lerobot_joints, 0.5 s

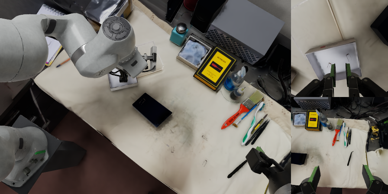R joints -2 -62 -8 -159 -5 125 -6, 352 -358 388, 47 0 -88, 1 -100 0, 87. L joints -12 5 -10 -145 4 149 33, 425 129 79, 0 2 -100, -85 -53 -1, 23. Camera 212 -93 997, 18 11 -98, 52 -85 0
{"right_j1.pos": -2.1, "right_j2.pos": -61.9, "right_j3.pos": -8.3, "right_j4.pos": -159.4, "right_j5.pos": -4.7, "right_j6.pos": 125.4, "right_j7.pos": -5.9, "right_grip.pos": 100, "left_j1.pos": -12.0, "left_j2.pos": 5.1, "left_j3.pos": -9.8, "left_j4.pos": -145.0, "left_j5.pos": 4.2, "left_j6.pos": 149.2, "left_j7.pos": 33.0, "left_grip.pos": 27}

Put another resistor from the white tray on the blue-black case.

{"right_j1.pos": -2.1, "right_j2.pos": -61.9, "right_j3.pos": -8.3, "right_j4.pos": -159.4, "right_j5.pos": -4.7, "right_j6.pos": 125.4, "right_j7.pos": -5.9, "right_grip.pos": 100, "left_j1.pos": -7.5, "left_j2.pos": 7.8, "left_j3.pos": -8.4, "left_j4.pos": -146.6, "left_j5.pos": 3.8, "left_j6.pos": 153.8, "left_j7.pos": 66.2, "left_grip.pos": 27}
